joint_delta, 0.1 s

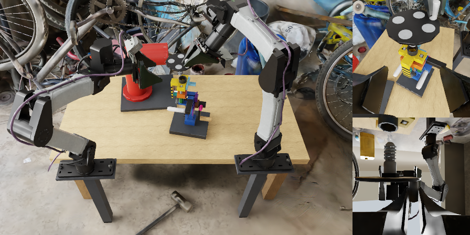R joints 31 100 113 -92 -36 109, 225 -47 769, -18 58 -80, -96 -27 1, 14. L joints -29 62 41 15 47 4, 235 64 728, 25 -96 -7, -97 -25 1, 86. Camera -578 26 1402, 66 -3 -75, -4 -100 0

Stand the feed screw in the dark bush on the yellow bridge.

R503497496503491501486 L500500500504501499501
